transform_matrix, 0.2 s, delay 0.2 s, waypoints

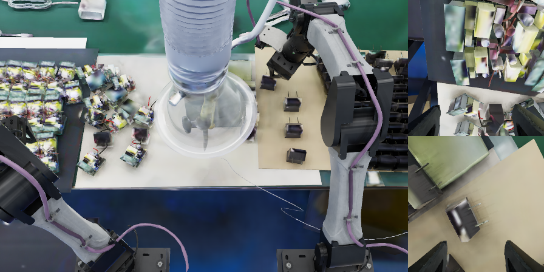R 491 -149 78, 17 19 -97, 82 -57 4, 50. L 238 447 94, 6 -26 -96, 98 22 0, 60. Camera -86 44 909, 41 0 -91, 1 -100 0
right matrix: 0.541 0.824 0.170 0.491 0.803 -0.566 0.186 -0.149 0.250 0.036 -0.968 0.078; gripper: 0.050
left matrix: -0.210 0.976 0.057 0.238 0.941 0.217 -0.261 0.447 -0.267 -0.002 -0.964 0.094; gripper: 0.060

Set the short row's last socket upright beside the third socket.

right matrix: 0.188 0.982 0.031 0.491 0.962 -0.191 0.195 -0.130 0.197 -0.006 -0.980 0.078; gripper: 0.049
left matrix: -0.275 0.959 0.069 0.238 0.908 0.283 -0.308 0.449 -0.315 -0.022 -0.949 0.060; gripper: 0.059
